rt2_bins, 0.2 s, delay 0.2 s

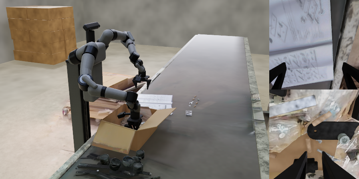R 418 -294 42, -1 1 -100, 3 100 1, 23. L 303 190 148, -1 1 -100, -100 -1 1, 89. Camera 903 -1660 839, -32 89 -34, 94 34 0

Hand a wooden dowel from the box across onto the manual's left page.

0 128 126 128 128 128 128 188 128 128 128 128 128 128 3
